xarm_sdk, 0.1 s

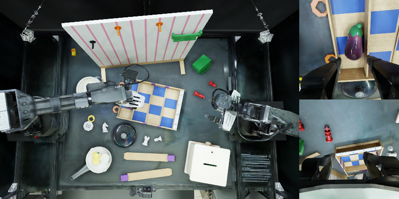R 55 -265 132, 15 54 -83, -92 37 8, 59. L 85 86 70, 0 0 -100, -23 -97 0, 41. Camera 15 -2 855, 11 -1 -99, 0 -100 1
right.set_servo_cartesian([54.5, -265.4, 132.3, 174.4, 33.9, -115.0])
right.set_gripper_position(850)
left.set_servo_cartesian([85.2, 86.1, 70.3, 179.8, -0.2, -13.3])
left.set_gripper_position(589)

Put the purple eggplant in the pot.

right.set_servo_cartesian([54.5, -265.3, 132.4, 174.4, 33.9, -115.0])
left.set_servo_cartesian([90.2, 88.3, 66.5, 180.4, -0.1, -12.3])
left.set_gripper_position(592)
